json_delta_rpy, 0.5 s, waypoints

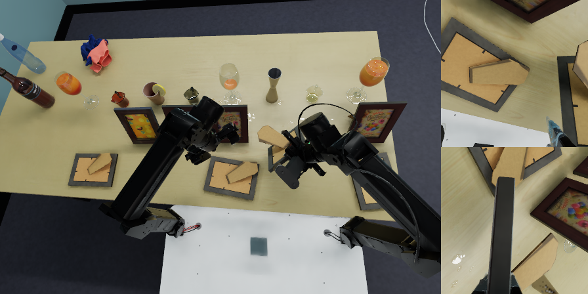R 218 -84 203, 17 46 -87, 59 66 46, 13. L 230 117 230, 11 -23 -97, 43 -87 26, 78. Camera -14 11 943, 33 14 -93, 5 -99 -13

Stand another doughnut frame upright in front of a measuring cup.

{"right": {"position": {"x": 19.8, "y": -98.3, "z": 17.9}, "rotation": {"roll": 7.1, "pitch": 22.3, "yaw": -24.1}, "grip": 0.00}, "left": {"position": {"x": -5.9, "y": -20.0, "z": -42.0}, "rotation": {"roll": 6.5, "pitch": -1.2, "yaw": -33.5}}}
